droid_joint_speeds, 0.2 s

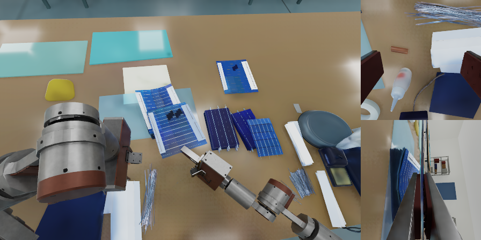R joints 120 -82 -144 -79 14 8 -69, 480 70 91, 67 73 -12, 16 2 99, 2. L joints -129 -76 148 -117 -47 119 13, 420 249 168, 1 -1 -100, -100 0 -1, 71. Camera 311 125 676, 44 -6 -89, -4 -100 5

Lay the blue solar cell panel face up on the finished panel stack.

[0.73, -0.41, -0.36, 0.96, 0.18, -0.12, 0.33, 1.00, 0.00, 0.00, 0.00, 0.00, 0.00, 0.00, 0.00, 0.17]
